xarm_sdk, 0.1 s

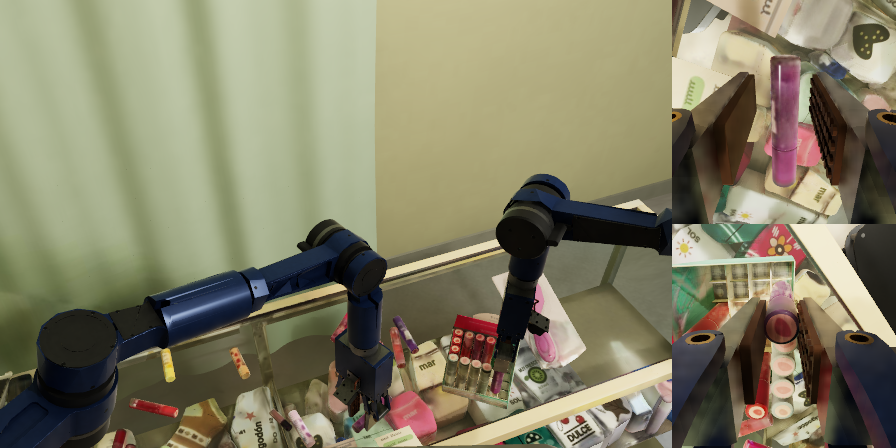R 495 -236 115, -2 1 -100, -94 34 2, 16. L 448 -7 35, 0 0 -100, 71 71 0, 27. Camera -120 30 936, 76 0 -65, -1 -100 -2
right.set_servo_cartesian([494.8, -235.6, 114.6, 178.8, 0.1, -110.1])
right.set_gripper_position(177)
left.set_servo_cartesian([448.2, -7.0, 35.1, -179.9, -0.3, 134.9])
left.set_gripper_position(306)

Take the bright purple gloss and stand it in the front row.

right.set_servo_cartesian([495.0, -234.8, 112.3, 178.8, 0.2, -110.2])
right.set_gripper_position(107)
left.set_servo_cartesian([448.2, -7.0, 33.2, -179.9, -0.2, 135.0])
left.set_gripper_position(316)
